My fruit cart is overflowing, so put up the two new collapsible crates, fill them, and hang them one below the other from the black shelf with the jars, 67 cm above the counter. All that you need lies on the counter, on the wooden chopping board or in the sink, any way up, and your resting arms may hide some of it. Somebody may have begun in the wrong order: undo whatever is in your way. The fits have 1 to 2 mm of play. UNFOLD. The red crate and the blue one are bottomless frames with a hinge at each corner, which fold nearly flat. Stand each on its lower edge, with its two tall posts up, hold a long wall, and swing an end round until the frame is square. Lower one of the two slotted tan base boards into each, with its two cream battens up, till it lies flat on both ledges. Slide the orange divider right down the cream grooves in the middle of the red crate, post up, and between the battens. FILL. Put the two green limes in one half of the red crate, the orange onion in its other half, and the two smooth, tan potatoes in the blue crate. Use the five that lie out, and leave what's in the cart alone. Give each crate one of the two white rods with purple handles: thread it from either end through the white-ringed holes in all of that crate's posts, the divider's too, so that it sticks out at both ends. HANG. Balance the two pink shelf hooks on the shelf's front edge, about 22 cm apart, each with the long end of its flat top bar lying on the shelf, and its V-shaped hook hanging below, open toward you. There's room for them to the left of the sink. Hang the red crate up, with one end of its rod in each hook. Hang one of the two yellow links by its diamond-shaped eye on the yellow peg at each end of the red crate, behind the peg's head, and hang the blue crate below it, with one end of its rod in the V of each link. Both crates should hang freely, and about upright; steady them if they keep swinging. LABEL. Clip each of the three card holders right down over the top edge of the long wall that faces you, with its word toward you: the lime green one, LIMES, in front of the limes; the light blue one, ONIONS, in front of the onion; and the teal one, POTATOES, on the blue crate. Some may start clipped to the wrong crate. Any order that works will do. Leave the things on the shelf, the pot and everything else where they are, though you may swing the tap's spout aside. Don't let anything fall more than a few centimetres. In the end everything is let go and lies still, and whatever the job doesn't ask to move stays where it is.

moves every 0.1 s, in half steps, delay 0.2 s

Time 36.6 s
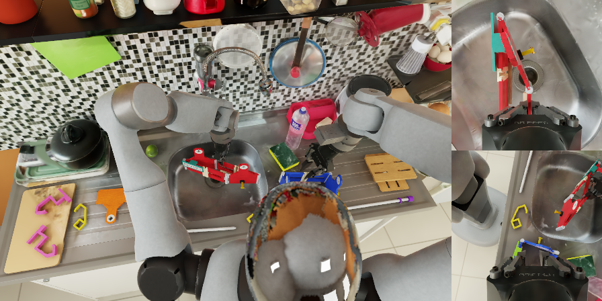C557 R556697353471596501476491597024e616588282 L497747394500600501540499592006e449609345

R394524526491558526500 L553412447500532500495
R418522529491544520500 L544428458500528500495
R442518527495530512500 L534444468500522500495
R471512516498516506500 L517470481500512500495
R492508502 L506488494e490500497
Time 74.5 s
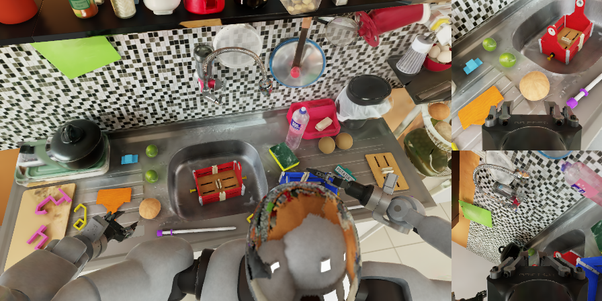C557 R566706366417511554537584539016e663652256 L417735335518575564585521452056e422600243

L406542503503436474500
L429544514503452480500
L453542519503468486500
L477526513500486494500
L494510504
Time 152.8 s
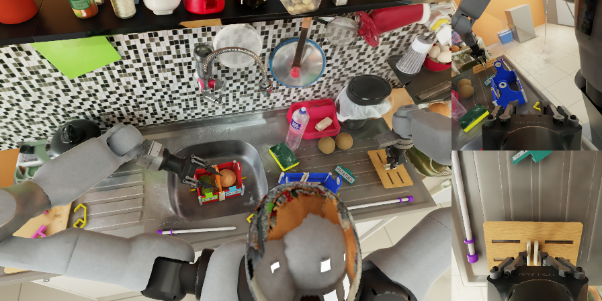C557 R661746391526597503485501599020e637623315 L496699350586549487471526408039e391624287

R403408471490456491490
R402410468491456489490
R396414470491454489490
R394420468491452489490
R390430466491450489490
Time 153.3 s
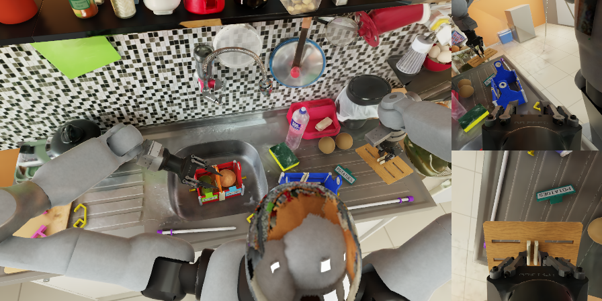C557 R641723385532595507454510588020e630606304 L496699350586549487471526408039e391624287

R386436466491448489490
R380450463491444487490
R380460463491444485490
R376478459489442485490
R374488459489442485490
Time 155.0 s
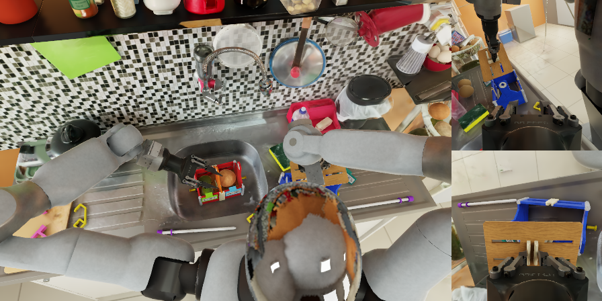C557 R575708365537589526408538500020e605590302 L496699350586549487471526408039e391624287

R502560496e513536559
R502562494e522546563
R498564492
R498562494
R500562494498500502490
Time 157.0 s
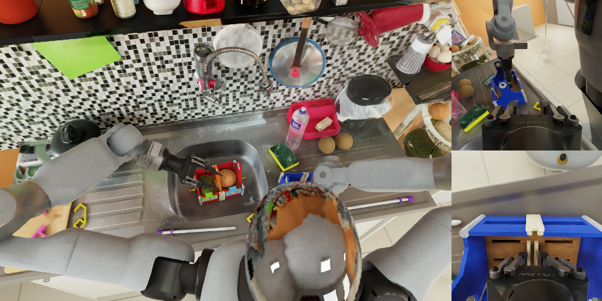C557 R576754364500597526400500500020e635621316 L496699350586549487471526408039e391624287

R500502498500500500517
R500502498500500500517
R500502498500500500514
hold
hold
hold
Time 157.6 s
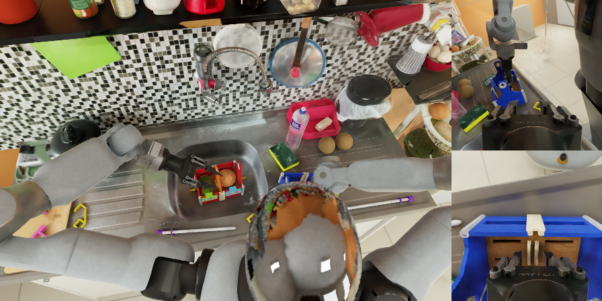C557 R576755364500597526400500500035e635621315 L496699350586549487471526408039e391624287

hold
R500476494
R501454488
R501418488
R499396488
R502378506506502500500
R507374520506506500500
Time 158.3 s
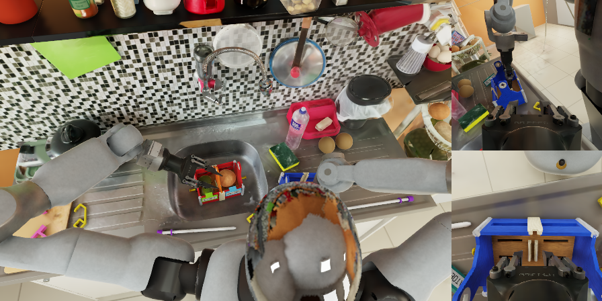C557 R576744360501597524400501500035e637616308 L496699350586549487471526408039e391624287

R516386545510516499540
R524402565516524497540
R535444584518532495540
R543478597518536495527
R549522599514538495516
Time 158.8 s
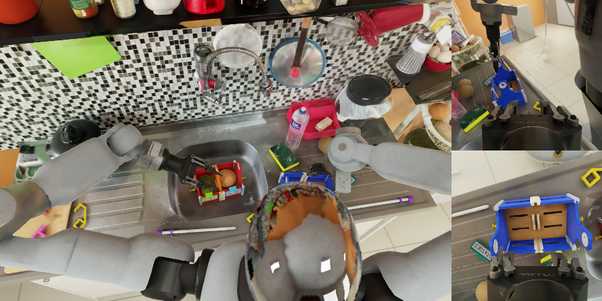C557 R580719369506595530401501514070e636607295 L496699350586549487471526408039e391624287

R552548601514538495507
R553564599512534495500
R551568597512532497500
R551568597510528497500
R551566597508524496500
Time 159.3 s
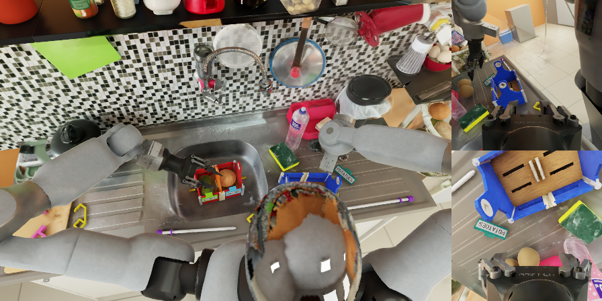C557 R592727394521589540411501545091e628610311 L496699350586549487471526408039e391624287

R541544582506516498500
R532524564504508498500
R518506537e487508517
R507502512
hold
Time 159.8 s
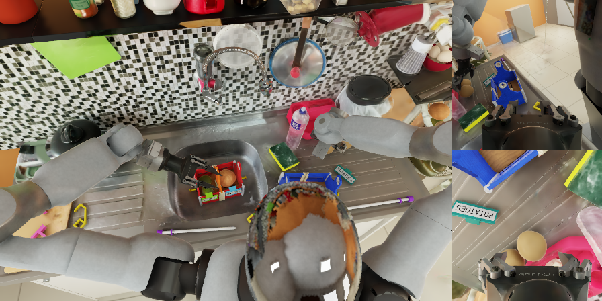C557 R602738413528587541418500557091e623619325 L496699350586549487471526408039e391624287

hold
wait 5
R507522510
R515546521
R521560521
R519556519
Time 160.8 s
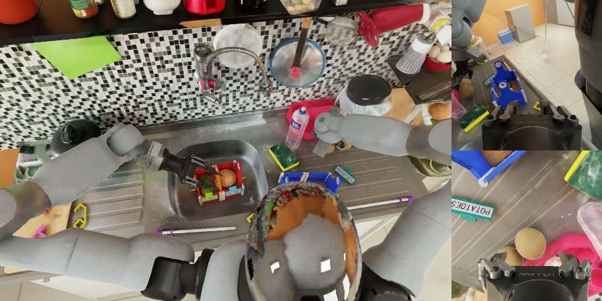C557 R603740416528586542418499557091e622620327 L496699350586549487471526408039e391624287

R515544517
R513536515
R508520508498500500467
R504508502498500500467
R500502500500500500475
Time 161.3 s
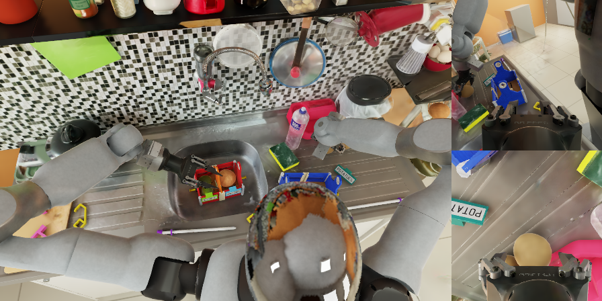C557 R606751420528587541418500557087e621627332 L496699350586549487471526408039e391624287

R498502498500500500491
R500502498500500500491
R500502498500500500491
hold
hold
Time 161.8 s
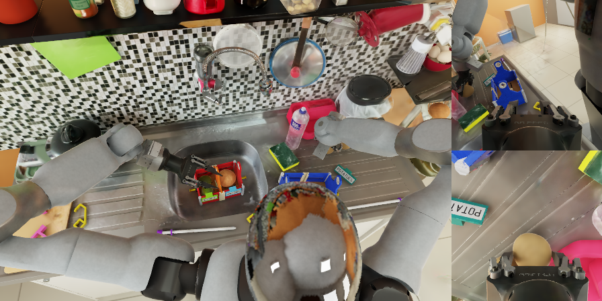C557 R607752420528587541418500557068e621627332 L496699350586549487471526408039e391624287

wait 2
R500476498
R500452498
R495418490498506504490
R487400477498510508490
R477396449493516514490
R470400424489522517490
R465408412487524519490
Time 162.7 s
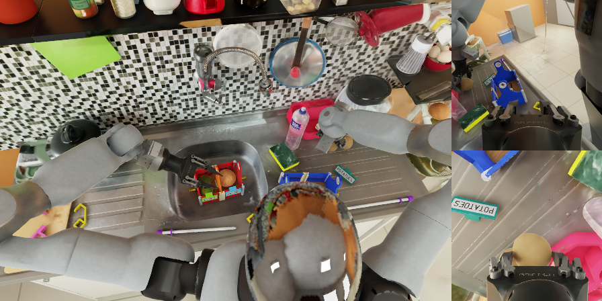C557 R605738414527590535422499562068e624620325 L496699350586549487471526408039e391624287

R463414408487524521490
R464426400485526521490
R462434396483528523490
R460448392483530523490
R462458392485530523490e522478433
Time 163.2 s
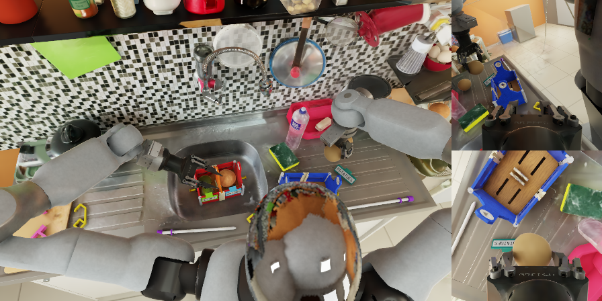C557 R596719388515598515439498579068e631611309 L496699350586549487471526408039e391624287

R467472412487522519490e513478443
R482482435489518513490
R494492468496510506490
R500496492
R502496502
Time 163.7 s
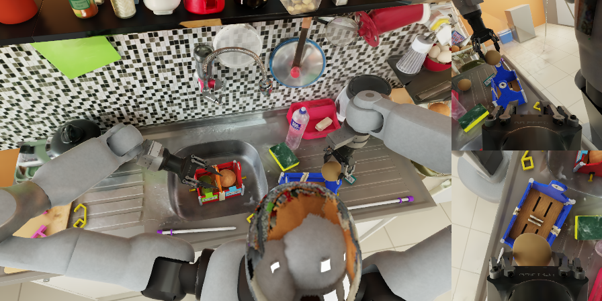C557 R588713365500600500457500590068e636608297 L496699350586549487471526408039e391624287

R502496504
R502496504
R502496504
R502496504
hold
hold
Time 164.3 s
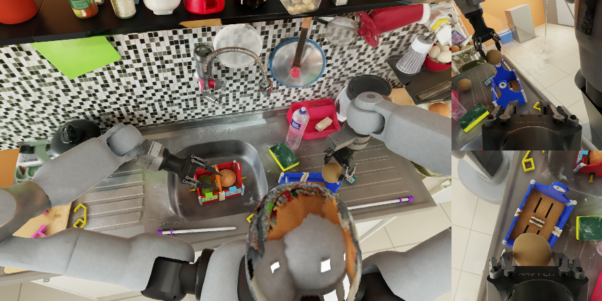C557 R588712365500600500457500591068e637608297 L496699350586549487471526408039e391624287

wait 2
R500528498
R500556498
R499586490
R498596492
R499596490
R499590490
R499584490
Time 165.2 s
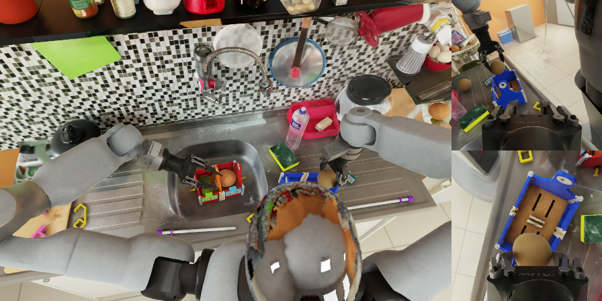C557 R588728366500600502458498591068e637612302 L496699350586549487471526408039e391624287

R499580490
R496562492
R496544492
R498522496500500502519
R500510498500500502519
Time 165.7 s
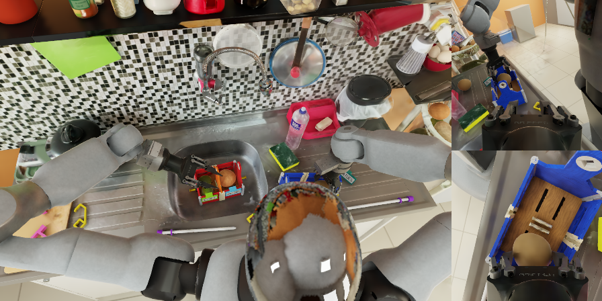C557 R588746365500600501458499591068e637619311 L496699350586549487471526408039e391624287

R500502498498500500515e494494502
R498502496498500500505e490492503
hold
R498502496
hold
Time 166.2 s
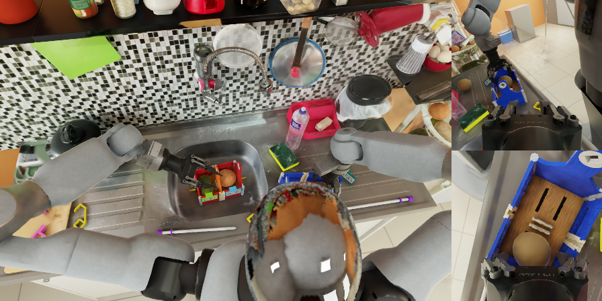C557 R588748365499600501458499591085e637619312 L496699350586549487471526408039e391624287

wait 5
R500476500
R500454500
R510432505504494498500
R518424505506490496500
R553434521517474487500
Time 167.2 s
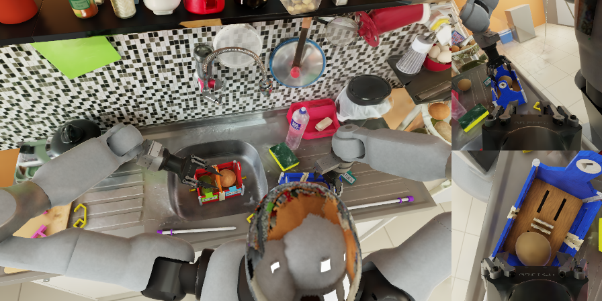C557 R588743364500600500457500590085e637616309 L496699350586549487471526408039e391624287

R582450535525458479500
R589472549523454477500
R582484567523456479500
R571500588521460481500
R562510602519466483500
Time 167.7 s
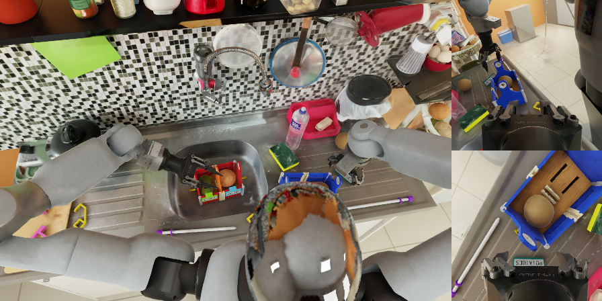C557 R604730373512597519430495571085e639611297 L496699350586549487471526408039e391624287

R552522609517470485500
R546526615515472485500
R540530614513476487500
R538530616511478487500
R529524594509484490500
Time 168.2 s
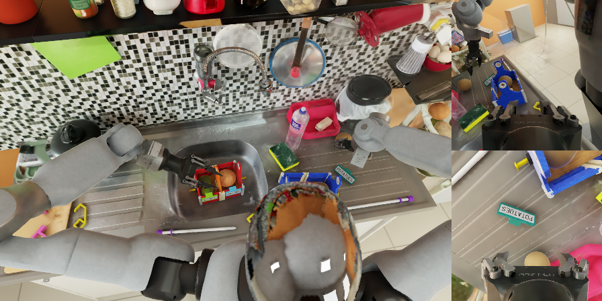C557 R617733401516590539411496545085e638615304 L496699350586549487471526408039e391624287

R520516571508488492500
R510508537504494496500
R503502512
R500498504
R498498504
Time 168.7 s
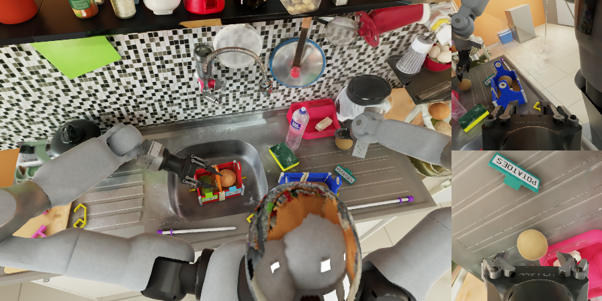C557 R623738417517587546406500534085e635620314 L496699350586549487471526408039e391624287

R498498504
hold
hold
hold
hold
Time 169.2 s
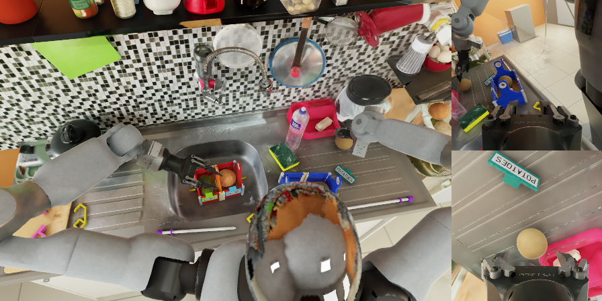C557 R623738418517587547406500534085e635620315 L496699350586549487471526408039e391624287

R503524510
R507546522
R511556525
R513552527
R511542523
R509532519
R505514512502500500470
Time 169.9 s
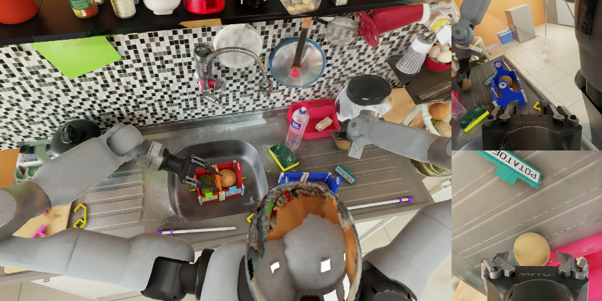C557 R624748423517587546406500534085e633626321 L496699350586549487471526408039e391624287

R502504506502500500470
R502500502500500500478
R502500502500500500489
R502500502500500500489
R500500500500500500489
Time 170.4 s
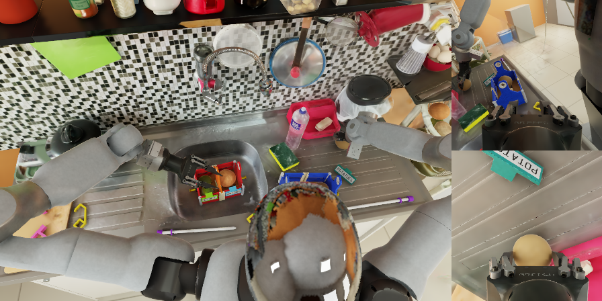C557 R625751425517587547406500534067e633628323 L496699350586549487471526408039e391624287

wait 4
R497476486
R496452472
R477430453498486498490
R457426438496472498490
R426432424494454498490
R411440415490442497490
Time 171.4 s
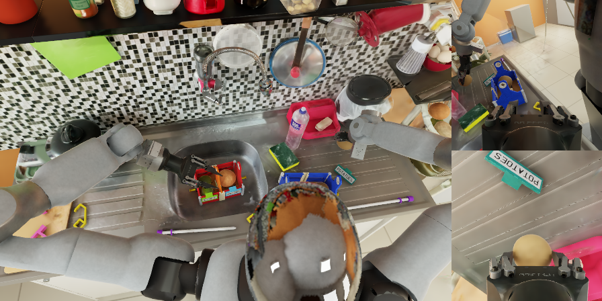C557 R621742418514588546404501528067e634622316 L496699350586549487471526408039e391624287

R401448408488436495490
R403446410488434495490
R401448410488432497490
R403446414490434497490e479450451
R399446414490434495490e460442460
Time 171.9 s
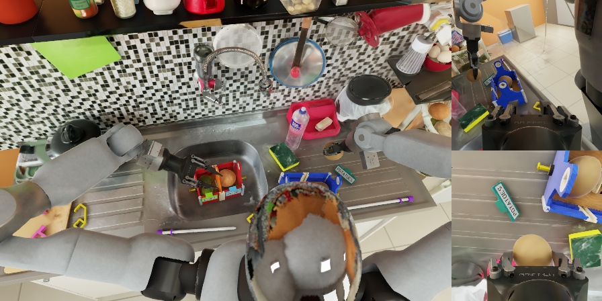C557 R598729396493592539404505472067e637610300 L496699350586549487471526408039e391624287

R405446413490432491490
R405448415488434493490
R403446416490434495490e441446479
R421456436492446496490e427438482
R449468451494460494490
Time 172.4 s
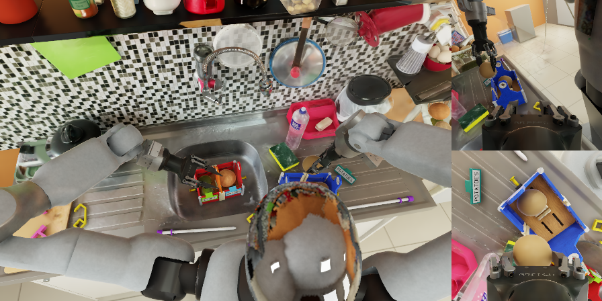C557 R572717373478596519438501422067e631601291 L496699350586549487471526408039e391624287

R477484479498482498490
R490490497e480486493
Re484488495
hold
hold
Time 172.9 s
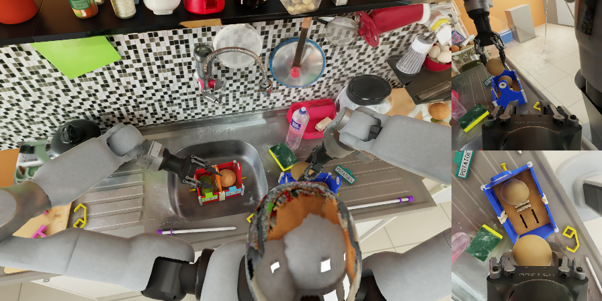C557 R562711364476597510458499409067e621593290 L496699350586549487471526408039e391624287

hold
R504526500
R506554500500500498490
R504586494e473502553
R500598494e468508564
R505600490
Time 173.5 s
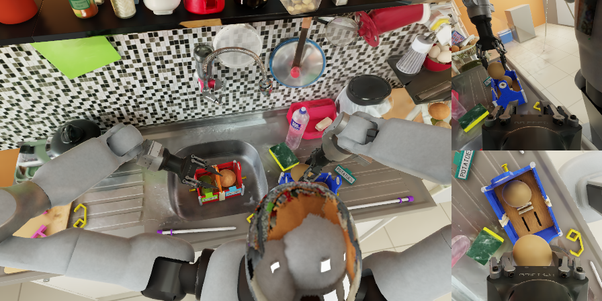C557 R563718365477597512458501409067e620594293 L496699350586549487471526408039e391624287

R500596492
R500588494
R500584494
R500564494
R500546496
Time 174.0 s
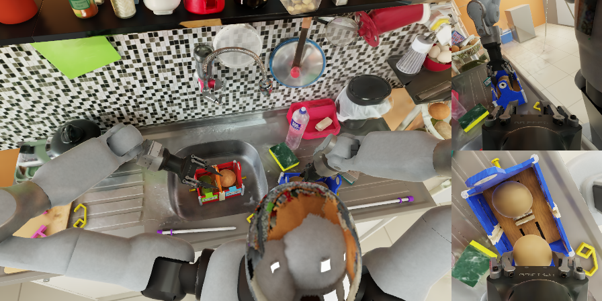C557 R563741365477597511457500410067e617599308 L496699350586549487471526408039e391624287

R500522500500500500517
R502510500500500500517
R502502502500500500514
R502502500500500498505
hold
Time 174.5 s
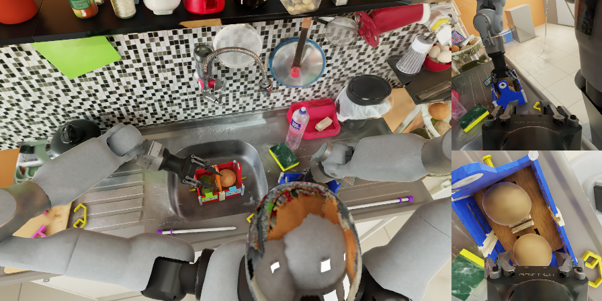C557 R563748364477597511458500409080e617603314 L496699350586549487471526408039e391624287

hold
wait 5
R504478498
R510454495
R518430501502502502500
R524422505502502504500
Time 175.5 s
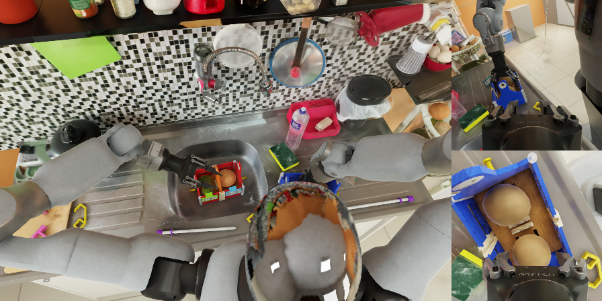C557 R564746364478597510458500409083e617602313 L496699350586549487471526408039e391624287

R540438540505510514500
R556456573507516522500
R577476592508522529460
R585484599510524533460
R599498588508528537462
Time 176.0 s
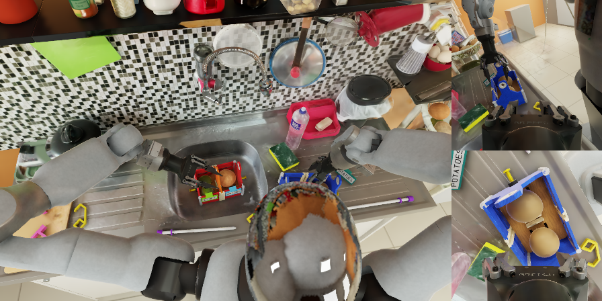C557 R572732372467593514452496412078e626601300 L496699350586549487471526408039e391624287

R608506580510530539481
R619520555510530541492
R624528533510530541500e576586464
R628538503508530540500e569588452
R625544485508528539500
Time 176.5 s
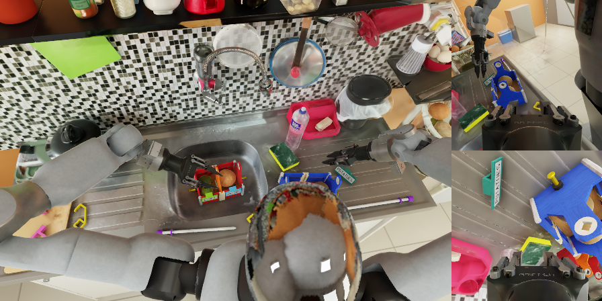C557 R596732390443575532437484424037e646619294 L496699350586549487471526408039e391624287

R620550465508528537500
R615552454508526535500
R590544459505520526500
R570536468503514516500
R535514484504506508500
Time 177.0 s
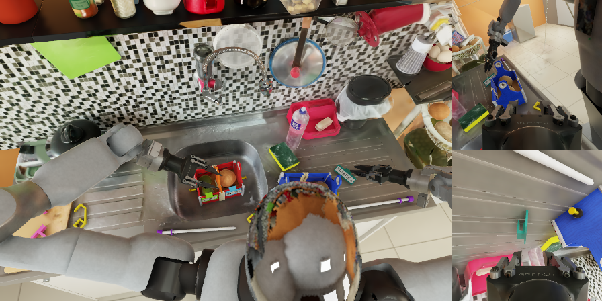C557 R623742384431551551430467437036e660640281 L496699350586549487471526408039e391624287

R514506495
R502496502
hold
hold
hold
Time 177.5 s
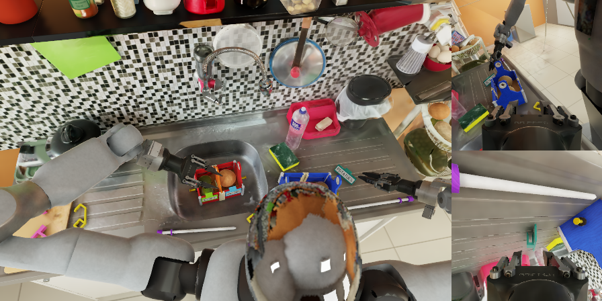C557 R629745381430547554429464440036e662647279 L496699350586549487471526408039e391624287

R485510513
R468522526500496500500
R458530528498494500500
R460530528
R469526522
R473520517
R485510509500498500473
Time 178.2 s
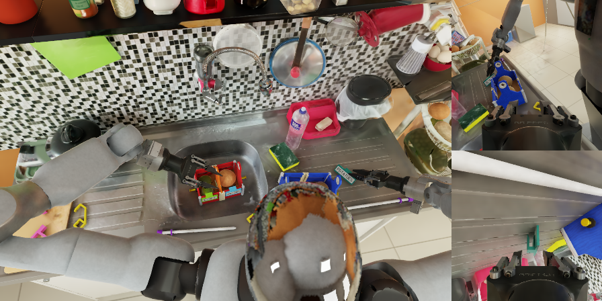C557 R622750387429546553430463439036e660648287 L496699350586549487471526408039e391624287

R494504504500498500472
R500502502500500500480
R500500500500500500490
R500500500500500500490
R500500500500500500490
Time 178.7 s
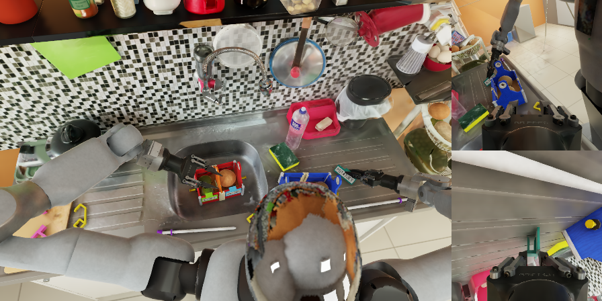C557 R620752389429546552431463438019e660648290 L496699350586549487471526408039e391624287

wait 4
R500474500
R500450500
R487420515502496500490
R477406525504492498490
R446402531510482497490
R422408528512474495490
R401422506514466493490
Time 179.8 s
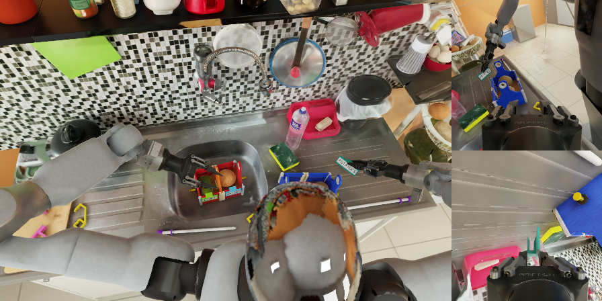C557 R616736392427546550433465435019e659641287 L496699350586549487471526408039e391624287

R392430490519462491490
R388452460521458491490
R385464441521456491490
R392484420518458493490e484468507
R397494410518458493490e486470505
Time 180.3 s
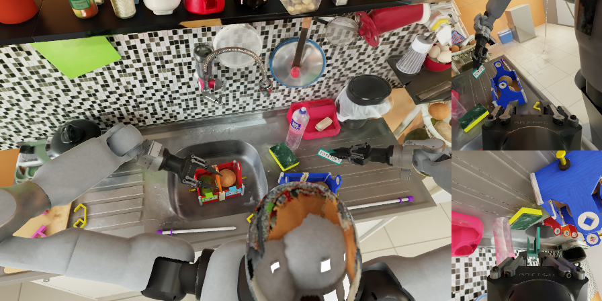C557 R592720389417546532455481413019e655633290 L496699350586549487471526408039e391624287

R414518397514462493490
R422526393512466495490
R438540388510474495490
R448548389508478496490e522528463
R467542408504484500490e528542460
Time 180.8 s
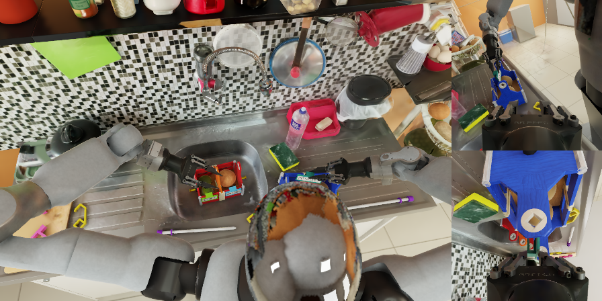C557 R570723365413549510487498401019e653629290 L496699350586549487471526408039e391624287

R478532435504492502490
R490518467
R495504486
hold
hold
